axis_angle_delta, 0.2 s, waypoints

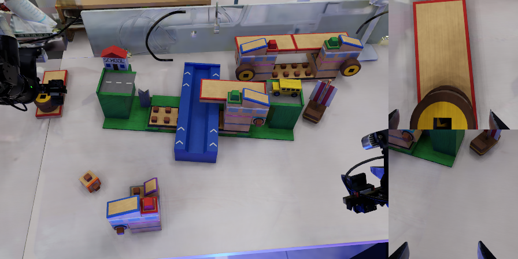R 259 -312 177, 68 19 -71, 26 -96 0, 54. L 543 366 54, 50 0 -86, -1 -100 0, 77. Camera -2 0 710, 56 -2 -83, -2 -100 1

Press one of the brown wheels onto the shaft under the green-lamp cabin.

right position: 0.0 0.0 0.0; rotation: -0.67 -0.46 -0.59 0.1; gripper: 5.5
left position: 0.0 -0.1 -0.3; rotation: 0.06 0.98 0.19 0.3; gripper: 7.8
